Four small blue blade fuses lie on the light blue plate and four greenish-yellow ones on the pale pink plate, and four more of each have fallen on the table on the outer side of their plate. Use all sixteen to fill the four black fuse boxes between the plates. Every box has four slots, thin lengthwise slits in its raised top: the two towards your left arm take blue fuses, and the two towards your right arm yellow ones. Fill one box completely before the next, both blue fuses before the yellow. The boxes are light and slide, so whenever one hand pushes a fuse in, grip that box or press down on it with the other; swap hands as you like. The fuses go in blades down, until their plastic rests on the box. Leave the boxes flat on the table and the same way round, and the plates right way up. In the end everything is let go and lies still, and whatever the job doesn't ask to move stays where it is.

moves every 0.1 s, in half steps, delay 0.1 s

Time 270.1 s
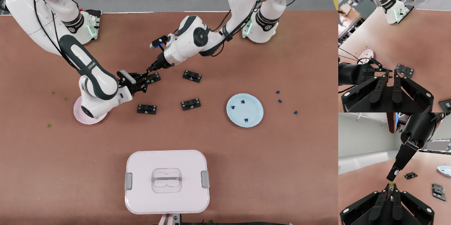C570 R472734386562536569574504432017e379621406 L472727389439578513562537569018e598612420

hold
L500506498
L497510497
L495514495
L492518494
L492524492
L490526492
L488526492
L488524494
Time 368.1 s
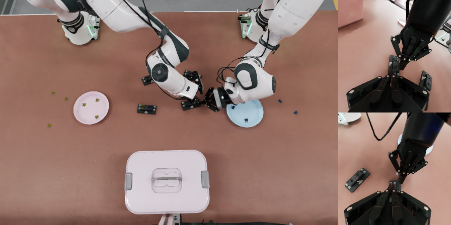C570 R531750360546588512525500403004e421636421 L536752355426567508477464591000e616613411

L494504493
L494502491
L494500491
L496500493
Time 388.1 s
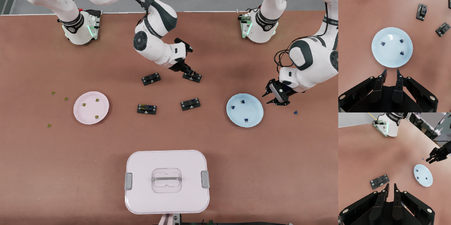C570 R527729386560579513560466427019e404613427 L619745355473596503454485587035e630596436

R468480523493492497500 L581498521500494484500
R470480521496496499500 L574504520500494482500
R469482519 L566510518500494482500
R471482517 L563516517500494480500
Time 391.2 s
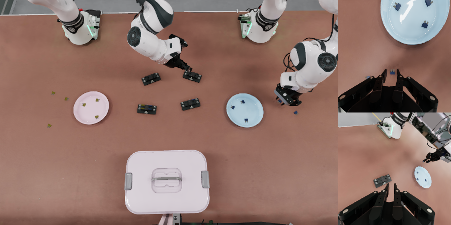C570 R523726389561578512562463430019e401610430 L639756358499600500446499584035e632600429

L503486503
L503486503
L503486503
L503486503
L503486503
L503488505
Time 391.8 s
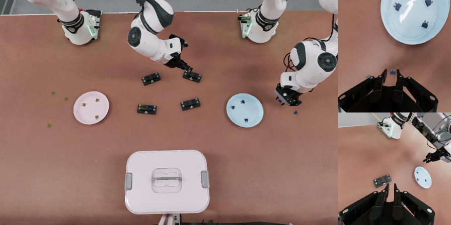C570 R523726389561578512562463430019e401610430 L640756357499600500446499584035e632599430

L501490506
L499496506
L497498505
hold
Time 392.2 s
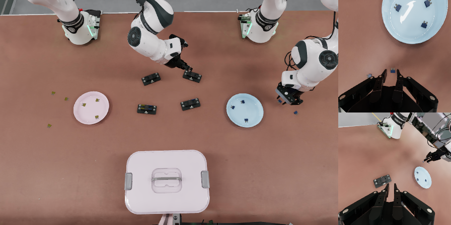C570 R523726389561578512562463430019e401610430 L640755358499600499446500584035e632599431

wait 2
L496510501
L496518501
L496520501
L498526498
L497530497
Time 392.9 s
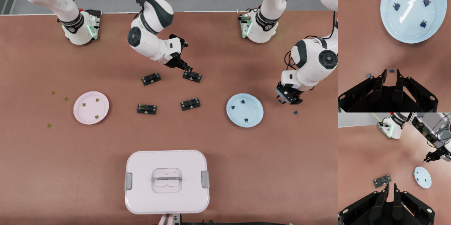C570 R523726389561578512562463430019e401610430 L640755359499600500446500584035e632599431

L499530494
L498532492
L498530492
L498528490
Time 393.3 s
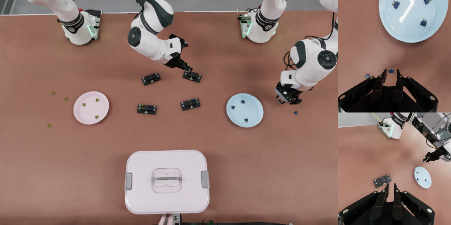C570 R523726389561578512562463430019e401610430 L640757359499600500446500584035e632599430

L498526490
L498524490
L498522490
L498522490
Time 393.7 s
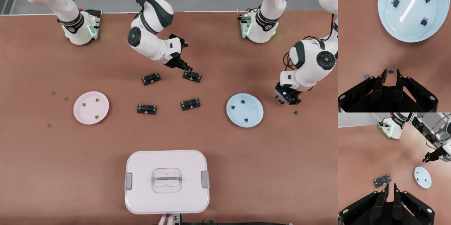C570 R523726389561578512562463430019e401610430 L640757360499600500446500584035e632599429

L500522490
L500524490
L498524490
L498524490
L497524488
L497522488
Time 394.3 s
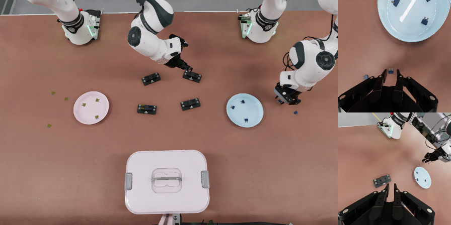C570 R523726389561578512562463431019e401610430 L640758360499600500446500584035e632600429

L497522488
L499520488
L499520488
L499520488
L497520488
L497520488
L497518488
L499516488
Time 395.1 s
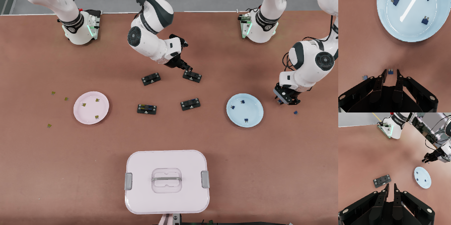C570 R523726389561578512562463431019e401610430 L640759360499600500446500584035e632600428

L499514488
L499512488
L499512488
L499512488
L499512488
L499512488
L499512488
L498510490
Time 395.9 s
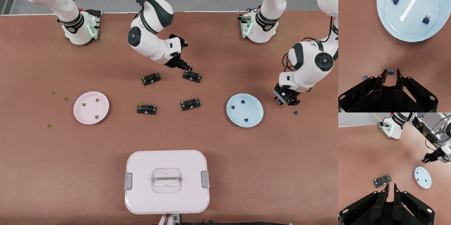C570 R523726389561578512562463431019e401610430 L640760359499600500446500584035e632601427

L499506494
L499502496
hold
hold
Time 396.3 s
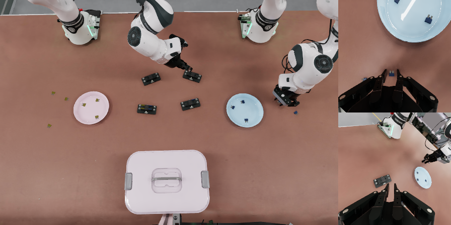C570 R523726389561578512562463431019e401610430 L640761358499600500446500584035e632602425

hold
hold
L498498500500500500465
L498496500500500500465
L498496500500500500466
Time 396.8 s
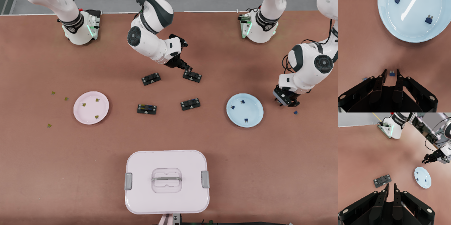C570 R523726389561579512562463431019e401610430 L640761358499600500446500584019e632602425

L498496500500500500481
L498496500500500500484
L498496500500500500484
L496486501500500500484
L497476503
L487456505505490505490
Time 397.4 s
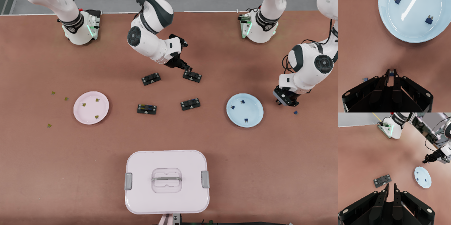C570 R523726389561579512562463431019e401610430 L640761358499600500446500584016e632601426

L479438509512482508490
L456418514517470513490
L436406516522462516490
L418412520522460516490
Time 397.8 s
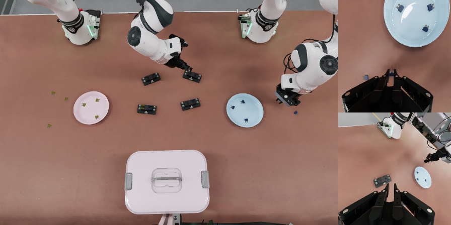C570 R523726389561579512562463430019e401610430 L637755358495600505438493578016e632599430

L409424524522462514490
L421444524519468510490
L419456524521468510490
L417460525523468509490
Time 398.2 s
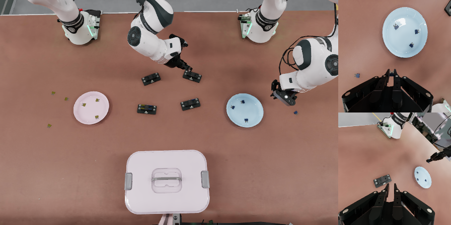C570 R523726389561579512562463430019e401610430 L624744361486598515425480563016e630596436

L427466521521470510490
L420466520520470508490
L417468523522468507490
L425470521522472507490
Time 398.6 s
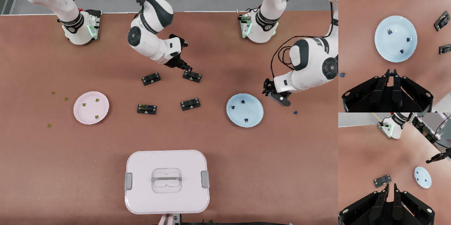C570 R523726389561579512562463430019e401610430 L612741363479595522417471548016e628596437

L419472522524472507490
L415474521526470506490
L424480517524472505490
L420484516526472505490
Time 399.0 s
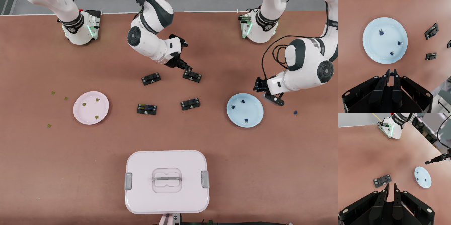C570 R523726389561579512562463430019e401610430 L600737366472592529413464532016e627596437

L416488517528470504490
L423494515527474502490
L419496514529474502490
L413496515531472501490
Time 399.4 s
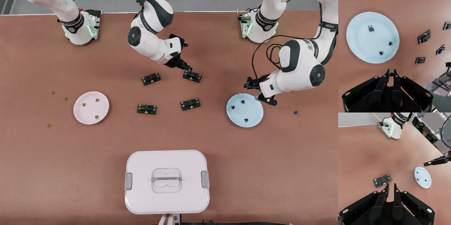C570 R523726389561579512562463430019e401610430 L588735369467587535410459516016e625597435

L421496514529474502490
L417498514529474502490
L413496515531472501490
L423496515529476502490
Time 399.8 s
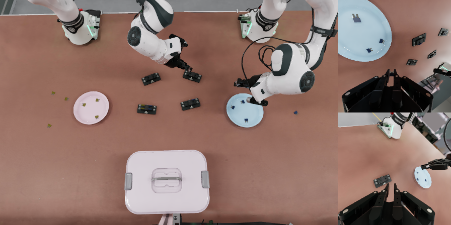C570 R523726389561579512562463430019e401610430 L576734372460582542410458497016e623599431

L420498516533476499490
L416498517534476498490
L423498513531478499490
L417500514533478499490
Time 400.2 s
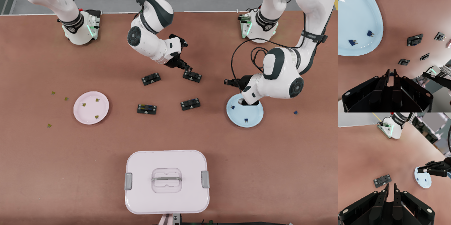C570 R523726389561579512562463430019e401610430 L565733375456576547410459483016e621601427

L413502515534476498490
L423500515532478497490
L420502516534480496490
L414502517536478496490
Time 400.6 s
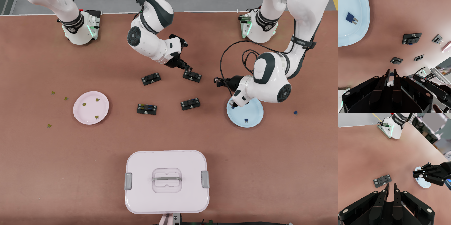C570 R523726389561579512562463430019e401610430 L552733378450568554413464465016e618605422

L423502515534482496490
L420504516536482496490
L418504518536480496490
L425504515534482495490
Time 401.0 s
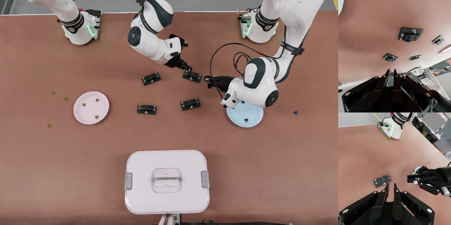C570 R523726389561579512562463430019e401610430 L540733381446560559417472452016e615608418

L432506515534484495490
L442504515534486495490
L449504511532486495490
L463502508526488496490
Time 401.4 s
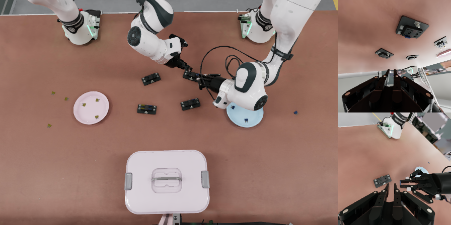C570 R523726389561579512562463430019e401610430 L530733384443552563420483442016e612612414

L469502507526490496490
L473500508526490496490
L475500508526490496490
L477502507526490496490
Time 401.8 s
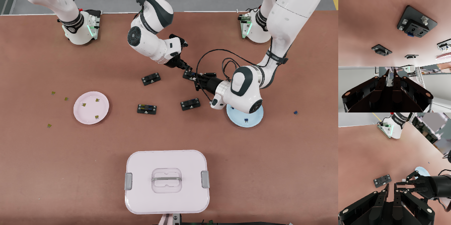C570 R523726389561579512562463430019e401610430 L527734385440546565423491436016e611616411

L479502507523492495490
L481502506523492495490
L481502506523492495490
L485500505518494498490
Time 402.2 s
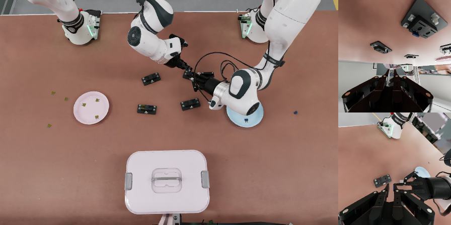C570 R523726389561579512562463430019e401610430 L524734386439541567426499433016e610618408

L490500502512498499490
L494500501508498500490
L496498499
L496496499
